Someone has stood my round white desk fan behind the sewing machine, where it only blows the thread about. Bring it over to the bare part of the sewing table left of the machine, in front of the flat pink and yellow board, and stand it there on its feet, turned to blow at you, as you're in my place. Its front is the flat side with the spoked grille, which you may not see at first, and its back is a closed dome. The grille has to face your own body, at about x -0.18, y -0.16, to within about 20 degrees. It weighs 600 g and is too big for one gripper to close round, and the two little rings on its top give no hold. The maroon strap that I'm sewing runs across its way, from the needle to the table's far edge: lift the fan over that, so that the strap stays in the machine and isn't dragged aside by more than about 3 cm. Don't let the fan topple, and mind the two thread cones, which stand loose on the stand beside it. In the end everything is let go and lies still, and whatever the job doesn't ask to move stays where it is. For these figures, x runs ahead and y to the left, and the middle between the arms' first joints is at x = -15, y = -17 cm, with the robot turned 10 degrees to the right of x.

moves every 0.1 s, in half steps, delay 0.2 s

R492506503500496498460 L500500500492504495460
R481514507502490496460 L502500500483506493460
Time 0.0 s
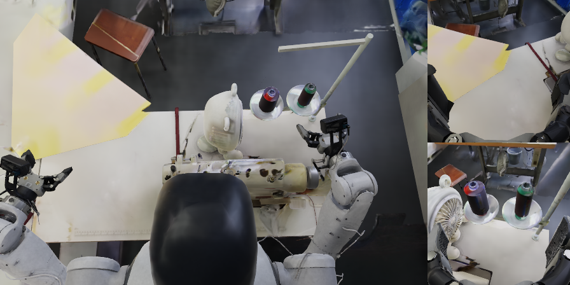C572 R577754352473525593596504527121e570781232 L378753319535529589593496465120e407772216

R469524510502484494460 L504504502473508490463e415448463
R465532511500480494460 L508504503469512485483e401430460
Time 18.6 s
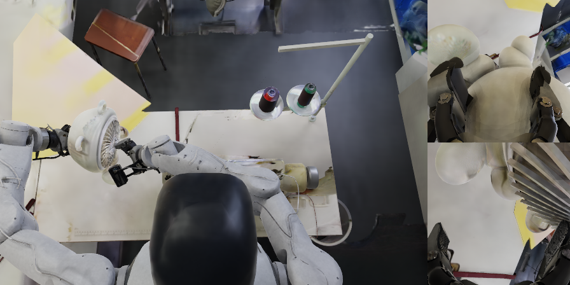C572 R420808336435574516460448576119e531747292 L381805350554581524521460589072e371725265

R495498494 L507496507
R495498494 L506494502
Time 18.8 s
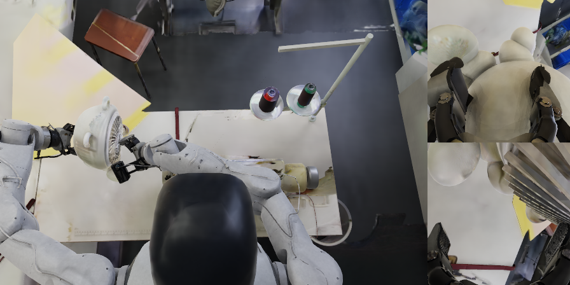C572 R420808337435574517460448576119e531747292 L381804350554581524521459589072e371725266

R495498494 L506494502
R481486484500498506500 L522488506501502492500
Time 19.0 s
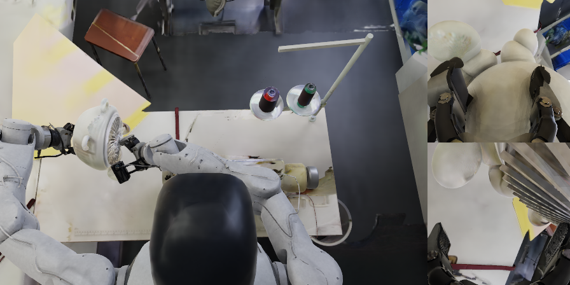C572 R420808337435574517460448576119e531747292 L381804350554581524521459589072e371725266

R468476475499496510500 L539480509503504488500
R476480480498496506500 L535480509503504490500
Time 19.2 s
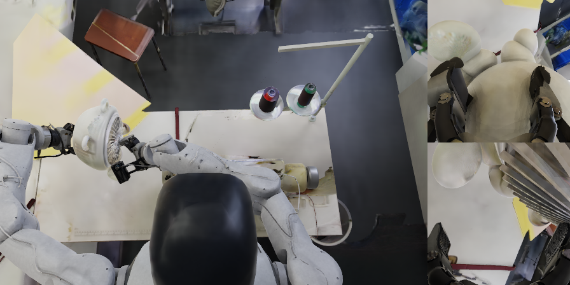C572 R420808337435574517461448576119e531747292 L381804350554580524521459589072e371725266

R483486485498496504500 L531480509503506490500
R475476482500494506500 L524468506503506492500
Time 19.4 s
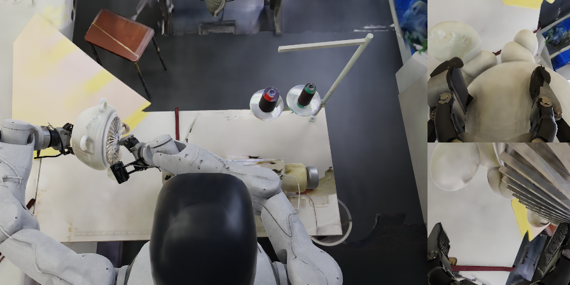C572 R419808337434573517461448576120e531747292 L381804350554581525520459589072e371725266

R466464479500494506500 L516460505500504494500
R458456475499494508500 L508454501500506494500
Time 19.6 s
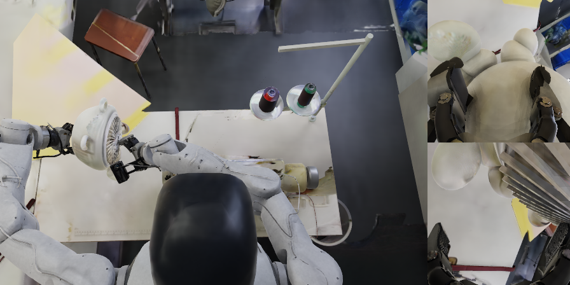C572 R419807337434573517461448576120e531747292 L381803350554580524521459589073e371724265

R454452472499496508500 L506452498500506494500
R460462471499496508500 L510462499500506494500
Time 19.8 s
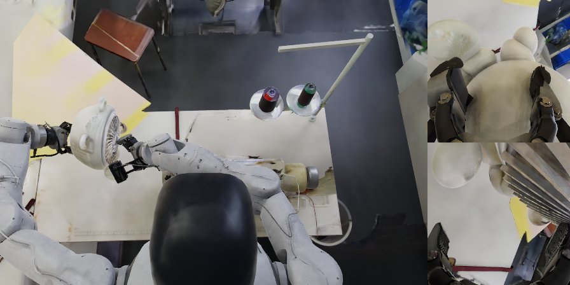C572 R417804336433573517461447575120e530746292 L379799349554581523522460589073e370723265

R464468471497496508500 L516470499500506496500
R472478472498496506500 L522480500498506496500
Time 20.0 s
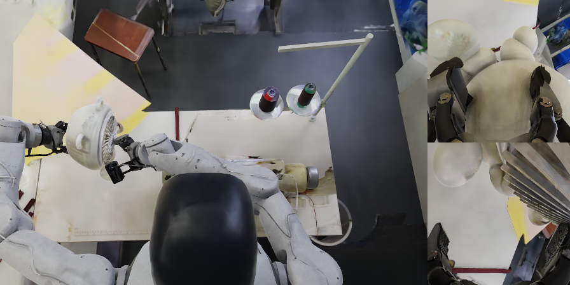C572 R415802335433572517462447575120e529746292 L376796348554581523522460589073e369721265

R474480474498496506500 L524484502498506494500
R478484476500496506500 L528488504501506492500
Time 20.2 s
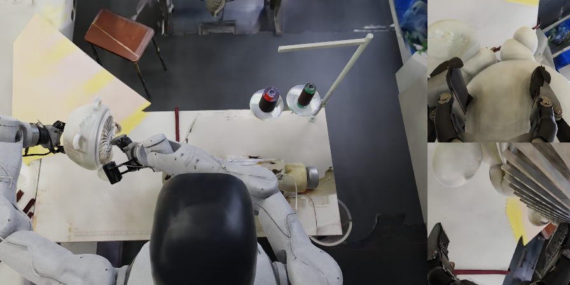C572 R414801334432572517462447576120e529746292 L376795348553582522523461589073e369721264

R480486480500498506500 L530490506503506492500
R482486480 L532490507503506492500
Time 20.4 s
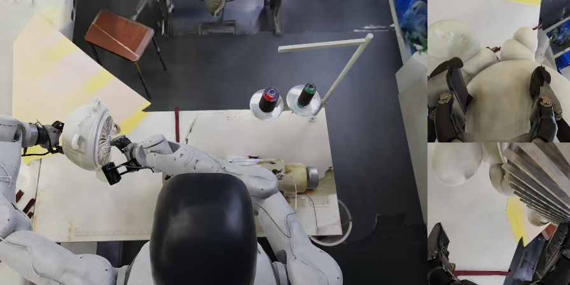C572 R413801334432571517463447576120e528746292 L375795348553582521524462589073e369720265

R483486483 L532490507501504492500
R483486483498496504500 L532490507501504492500
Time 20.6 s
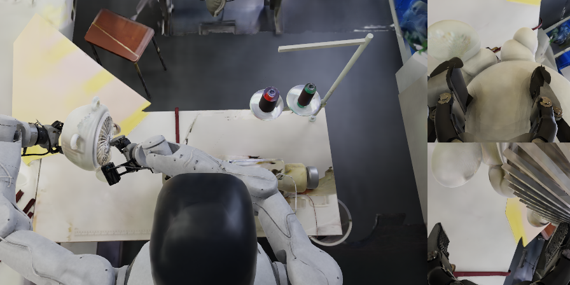C572 R413801334432571517463446576120e528746292 L375795348553582521524461589073e369720265

R483488483498496504500 L532490507501504492500
R483488483500496504500 L532490507501504492500
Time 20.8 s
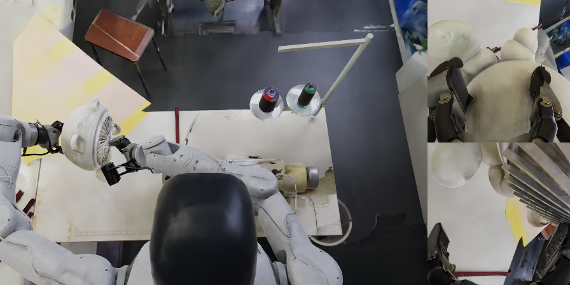C572 R413800334432571517463446576120e528746292 L375795348553582521524462589073e369720265

R481486482500496504500 L532488507501504492500
R481486482500496504500 L532488507501504492500
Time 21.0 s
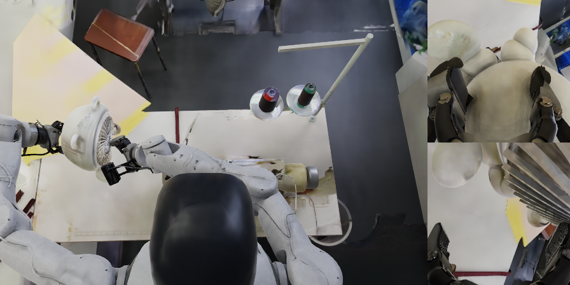C572 R413801334432571517463447576120e528746292 L375795348553582521524462589073e369720265

R483488483500496504500 L532490507503504492500
R483488483500496504500 L532490507503506492500
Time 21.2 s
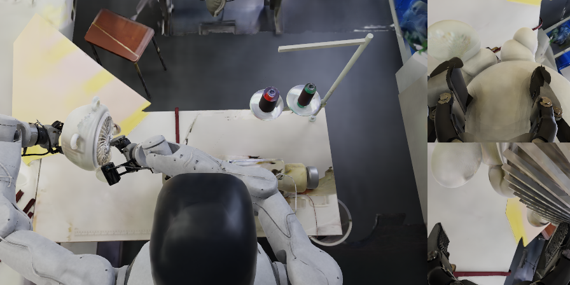C572 R413800334432571517463447576120e528746292 L375795348553582521524462589073e369720265

R481486482500496504500 L532488507503506492500
R483486483500496504500 L532488507501504492500
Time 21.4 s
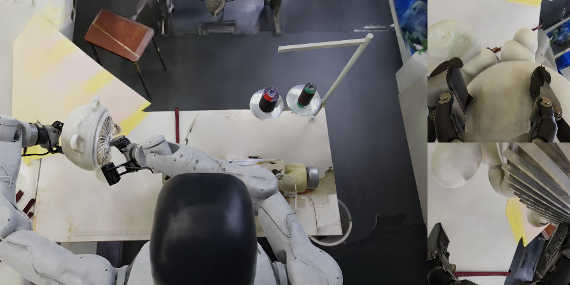C572 R413801334432571517463447576120e528746292 L375795348552583521524462589073e369720265

R483486483500496504500 L532488507501504492500
R483486483500496504500 L532488507501504492500
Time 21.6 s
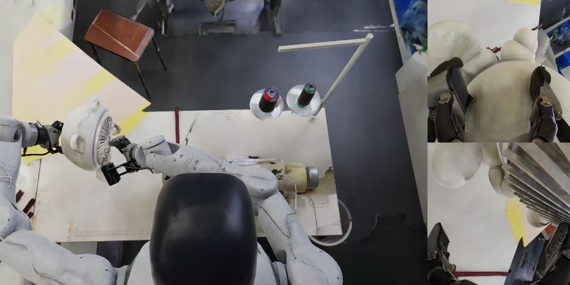C572 R413801334432571517463447576120e528746292 L375795347552582521524462589073e369720265

R480486478498498506500 L534486507501508492500
R476484472497500508500 L536486505501510492500
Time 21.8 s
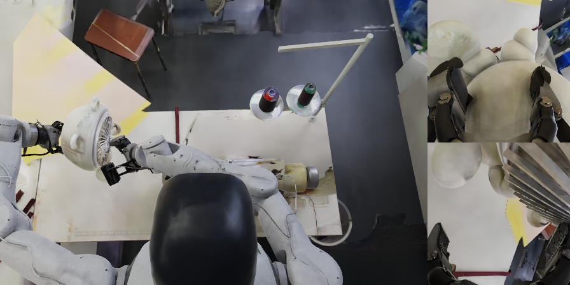C572 R413800334432571517463447576120e528746292 L375795347552583521524462589073e369720265

R475488462495504508500 L538488499500514494500
R476490452495506508500 L539490493498518494500
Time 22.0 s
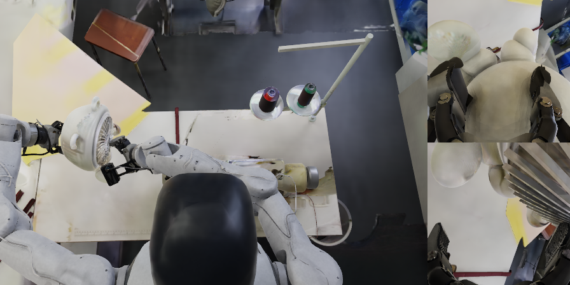C572 R413800333432571518465446577120e529747291 L375795347552583520525462589073e369720265

R475492438493510507500 L539496485498522494500
R476496430491514507500 L542500479501524492500
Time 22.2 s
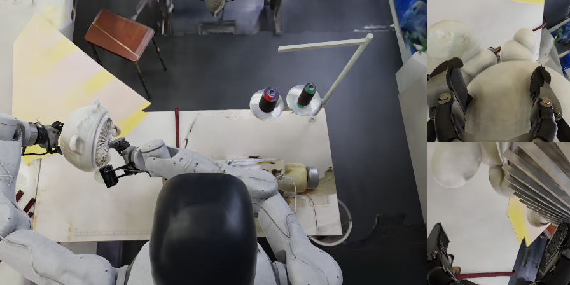C572 R412801330432570519468447579120e529749290 L375795346552584517530464588073e370720265

R474498426491514509500 L540506473501526492500
R472500427491514509500 L539510469499524492500
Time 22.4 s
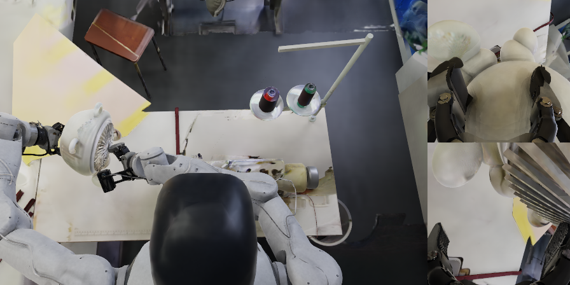C572 R411802325433570523474448582120e529752288 L375796344552584514536464586073e370720266

R474504430491514509500 L539514467497522492500
R474506430491514509500 L537518465497522492500
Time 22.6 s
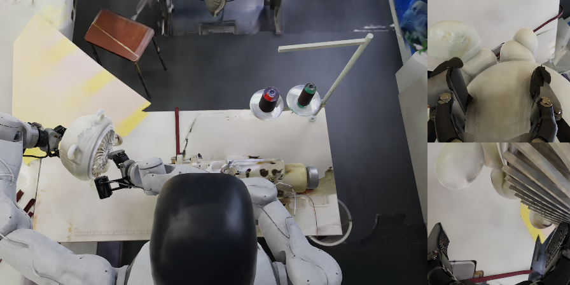C572 R410803319433570525481451585120e529756285 L376797341553584510542464583073e370720265

R472510429491514509500 L537522461499522492500
R472512429491514509500 L535526459497522492500
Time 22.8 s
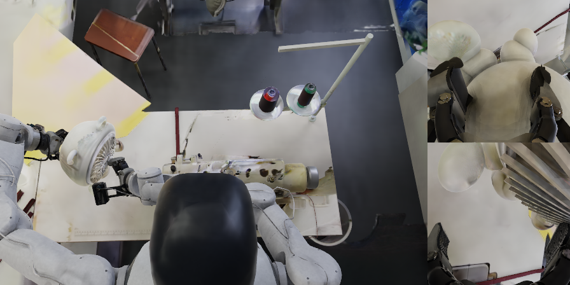C572 R409805313433569528488453587120e528759281 L377799338553584507547464580073e369720265

R473516432491510511500 L534532455496520494500e496500494
R475522432491508513500 L534538453496516494500e495500490
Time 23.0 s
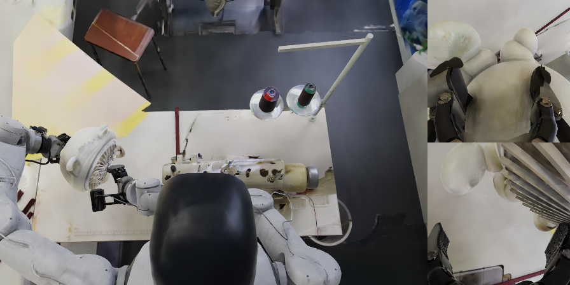C572 R407808307434569530494456589120e527762277 L377802334554584503552464577073e369721264

R477528438491504513500 L532544450497514492500
R479532440491500513500 L530550452497512492500
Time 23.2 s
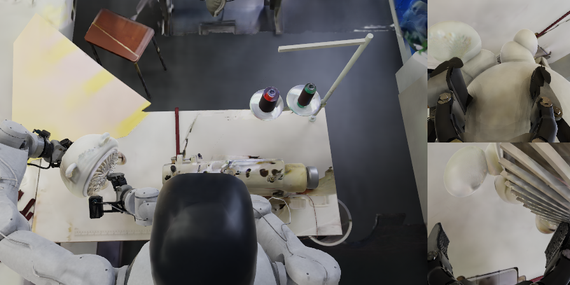C572 R406811302433568530498458591120e527764275 L377805331553585501555464575073e369721263

R482534452491498511500 L529552458497510492500
R485534463493498509500 L529548466497508492500
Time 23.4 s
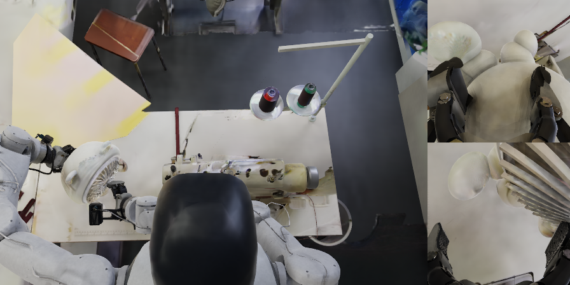C572 R404815295430566528501462593120e527767270 L378812326553585499558464573073e368722262

R489518483496500506500 L530528480497506492500
R489512487498500506500 L529524486496508494500
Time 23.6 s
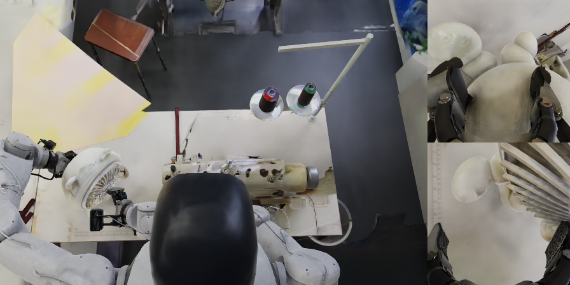C572 R403820291428565525502465594120e527769268 L378817323553585498560464572073e369724262

R483512487497498508500 L527528488496510494500
R485506489498498506500 L527524488496508494500
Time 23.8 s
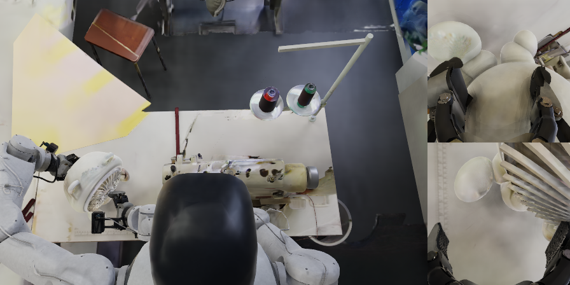C572 R403823290428565525503467594120e526770266 L378819322553584497561464571073e369725262

R487502493498498506500 L525520490496508494500
R485500493497498508500 L525520490496510494500
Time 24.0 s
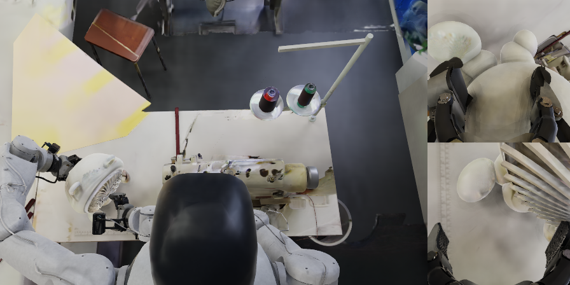C572 R403825288428565524502468595120e526770265 L378822322553585496562464570073e370727264

R486498495500498506500 L525516490496508494500
R488496499 L523512490496504494500
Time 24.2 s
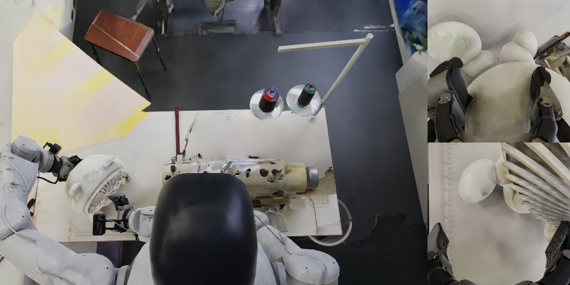C572 R403826288427564523502469595120e526770265 L378823322553585495563464568073e371727264

R488496501 L523512492495502494500
R490494503 L525510492496502494500
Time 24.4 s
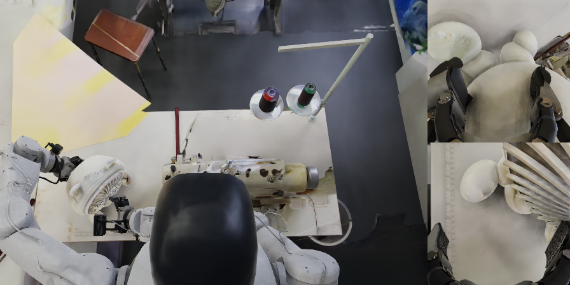C572 R402828287426564522502470595120e526770264 L378825321553585495564464568073e372729266

R490494503 L525508494496504494500
R490496501 L523508494496504494500
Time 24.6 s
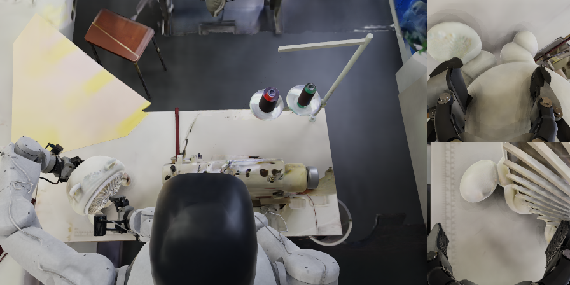C572 R402829287426564522502470595120e525770264 L378825321553585494564464568073e373729266

R492496501 L523508494496502494500
R492496501500500502500 L521508492496502494500
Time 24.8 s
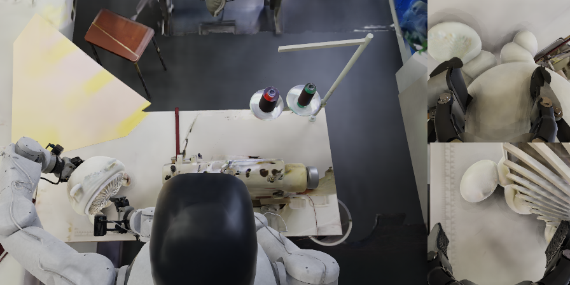C572 R402830287426564522502470595120e525770264 L378826322553585494564464568073e373730267

R494498502 L519510493
R494496502 L519508493e505498510
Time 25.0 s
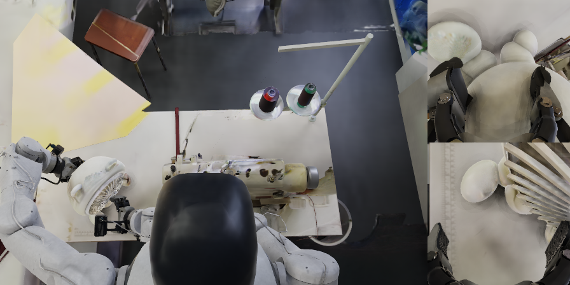C572 R402830287426564522502470595120e525770264 L378827321554584494564464568073e374731267

R494492504 L518506495e502494506
R492490503 L517506493
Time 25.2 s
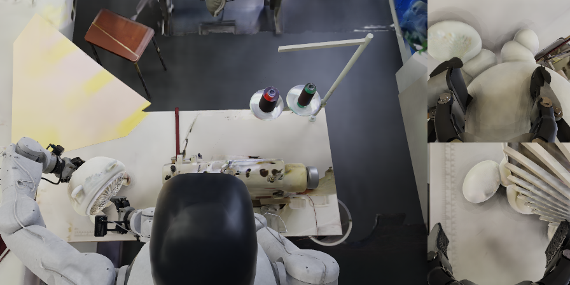C572 R402831287426564522502470596120e525770263 L379827321555584494563463568073e374731268

R492490503 L517504493
R494490504 L517504493
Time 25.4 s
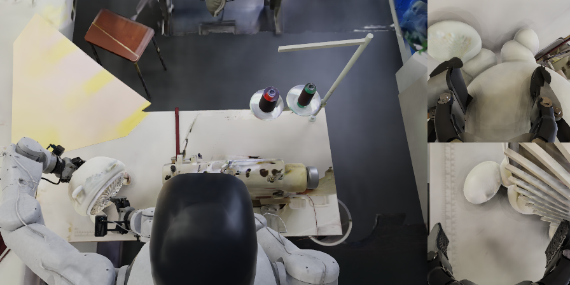C572 R402831287426564522502470596120e525770263 L379827321554584494564464568073e375730268

R494488504 L517504493
R494488504 L517504493
R494488504 L517504493
R494490504 L517504493
R494490504 L517504493
R494488504 L517504493
R494488504 L517504493
R494490504 L517504493
R494488504 L517504493
R496490498 L510498501500502498540
R501494490500500502500 L505494508502500500540
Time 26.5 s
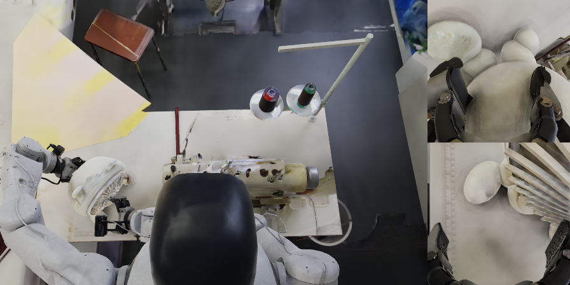C572 R402831287426564522502470596120e525770263 L379827321554584494564464568073e375730268

R515492491 L491492509502498502535
R530494496500500498500 L477490508504498506516
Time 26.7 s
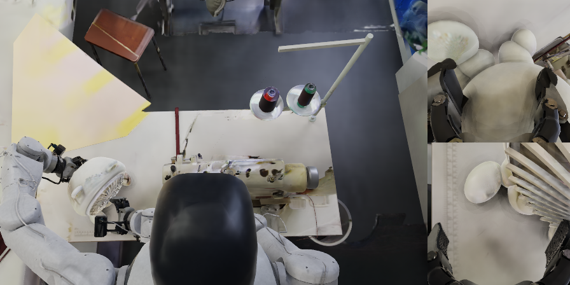C572 R401829285425563521503471596120e526771263 L381827322555583494564463567105e375730269

R544494498498498496500 L467488509505496508506
R550492496498496496500 L463486511505496508500
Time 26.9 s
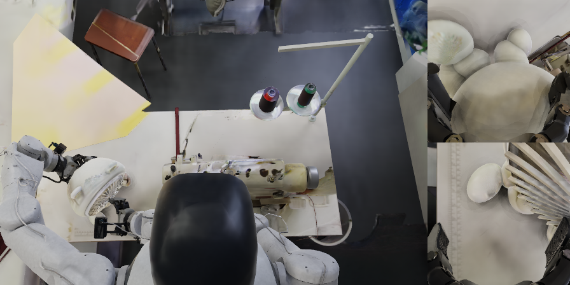C572 R404828284425563521502471596120e528772264 L380825323554584495564462567119e374729268

R534496501 L471492506504496506500
R530496500498498496500 L473494506504498506500
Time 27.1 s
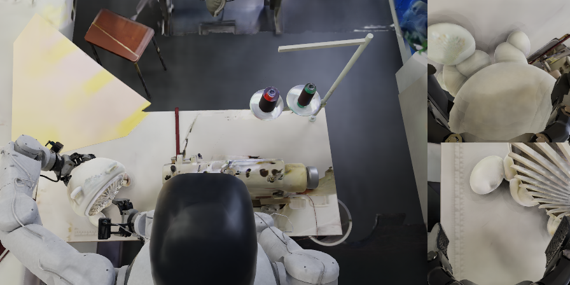C572 R408827283425564519501472596120e532773265 L377824324553585497564463567120e373728268

R534494499498498494500 L473492506502498506500
R536496501498498496500 L471492506502496506500
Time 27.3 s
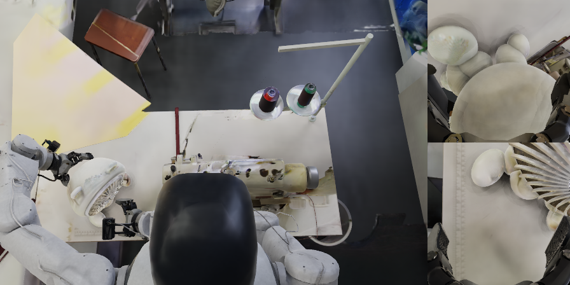C572 R411826283426565518499472596120e536773265 L376823325552585498564463567120e373728268

R524500502 L478496502
R520500504498500496500 L480498500502498504500
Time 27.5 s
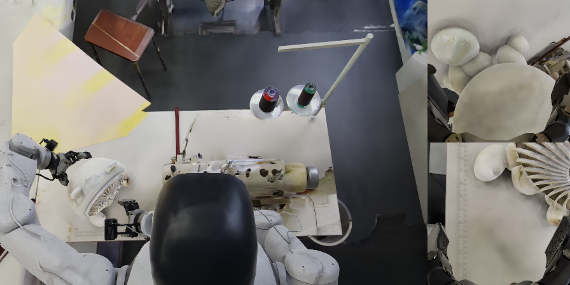C572 R414825282426565517498473596120e538774266 L374822326551586499564463567120e373727268

R520500502498498494500 L480496502
R520498504 L480496502
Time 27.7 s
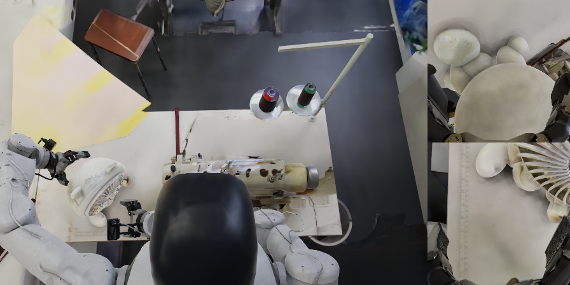C572 R415825282427566516498474596120e540774267 L373822326551586500564463567120e373727268

R520500506 L482498503502498504500
R518502503498498496500 L486498501e496488500
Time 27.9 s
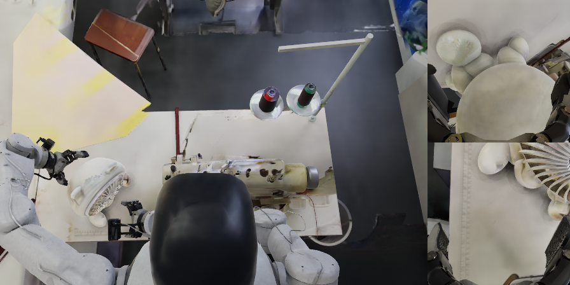C572 R417824282427567515496474596120e541774267 L372821327550586500564463567120e373727268

R516502501 L484498501
R516500505498500496500 L480498498500500506500
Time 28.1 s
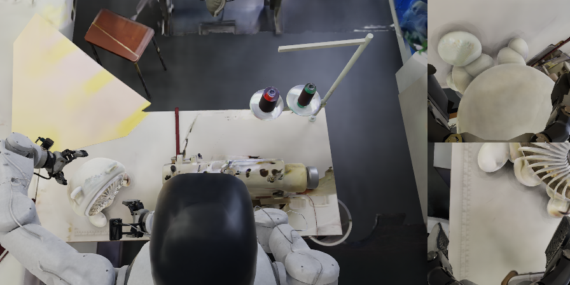C572 R418824281428568514495475597120e542774267 L371821327550586501564462567120e373726268

R514502503 L486500501
R510504505 L488500499
